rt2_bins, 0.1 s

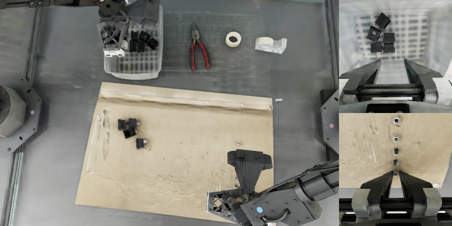R -208 -149 17, 0 1 -100, -7 -100 -1, 7. L 205 150 63, -1 -10 -100, -100 -1 2, 44. Camera -168 -18 788, 24 5 -97, 4 -100 -4

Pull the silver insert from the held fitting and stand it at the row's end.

0 128 128 128 128 128 128 255 122 128 139 129 129 129 73
